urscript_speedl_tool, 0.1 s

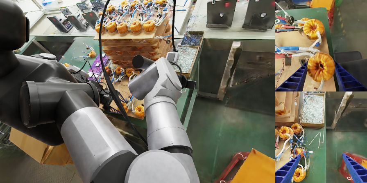R -5 547 366, 22 81 54, 93 0 -38, 103. L -316 664 336, 62 72 -33, -47 0 -88, 61. Camera 746, -28 81 52, 94 33 0

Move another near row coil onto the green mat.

speedl(in_tool([0.000, 0.000, 0.000, 0.00, 0.00, 0.00]), a=5) # right
rq_move(0) # right
speedl(in_tool([0.076, -0.019, -0.143, 0.04, 0.07, -0.07]), a=5) # left
rq_move(205) # left
